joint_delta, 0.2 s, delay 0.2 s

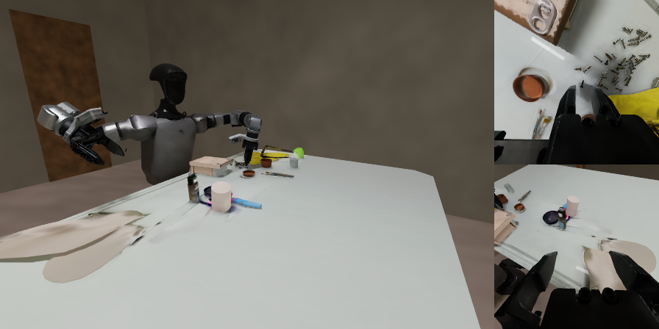R joints 37 -68 -80 -4 37 51 85, 170 -345 152, 71 39 -59, 47 -88 -2, 81. L joints -86 77 -75 5 -18 -28 -92, 243 176 28, -17 -10 -98, -59 81 2, 20. Camera 817 -668 317, -54 80 -28, 83 56 0

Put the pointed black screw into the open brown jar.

L448503440502491491519500
